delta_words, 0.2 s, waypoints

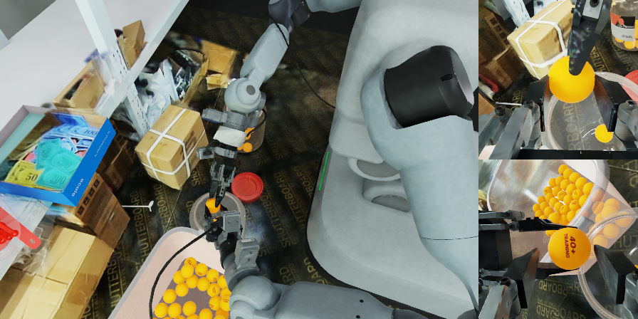R -69 719 365, -26 61 -75, -38 65 66, 53. L -72 730 352, -34 35 87, 92 29 25, 37. Camera 1023, 0 82 57, 100 0 0

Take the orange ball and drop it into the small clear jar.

R left 2 down 9 near 6 tipaway 0 open 1 L right 0 tipaway 0 close 5
